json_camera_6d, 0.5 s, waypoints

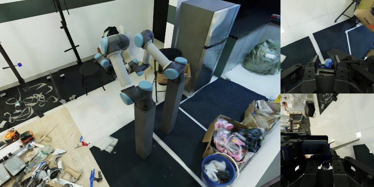R -280 -201 1802, -83 54 16, 48 52 71, 13. L -293 -227 1810, 47 52 71, 82 -54 -15, 33. Camera 1265, 0 -72 -70
{"right": {"position": [-0.280, -0.201, 1.802], "rotation": [-0.305, -0.664, 0.683, 0.475, 0.515, 0.713], "gripper": 0.013}, "left": {"position": [-0.293, -0.227, 1.810], "rotation": [-0.309, -0.662, 0.683, 0.824, -0.545, -0.155], "gripper": 0.033}}

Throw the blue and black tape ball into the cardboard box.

{"right": {"position": [-0.265, -0.211, 1.803], "rotation": [-0.303, -0.665, 0.683, 0.478, 0.514, 0.712], "gripper": 0.000}, "left": {"position": [-0.343, -0.226, 1.759], "rotation": [-0.269, -0.685, 0.677, 0.850, -0.499, -0.166], "gripper": 0.033}}
